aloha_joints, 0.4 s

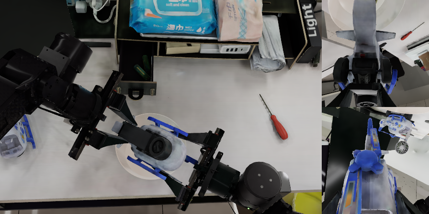R joints 33 74 11 62 -26 160, 241 -54 173, 51 86 -3, -82 47 -32, 69. L joints -31 98 92 -65 41 -90, 268 17 211, -15 -69 -70, 82 -48 30, 32. Camera -5 -2 849, 45 -6 -89, -4 -100 5
[-0.549, 1.716, 1.605, -1.129, 0.709, -1.575, 0.37, 0.576, 1.290, 0.194, 1.079, -0.450, 2.796, 0.79]

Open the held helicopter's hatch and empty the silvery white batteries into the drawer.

[-0.772, 1.709, 1.803, -1.284, 0.196, -1.795, 0.00, 0.581, 1.288, 0.197, 1.078, -0.451, 2.802, 0.33]
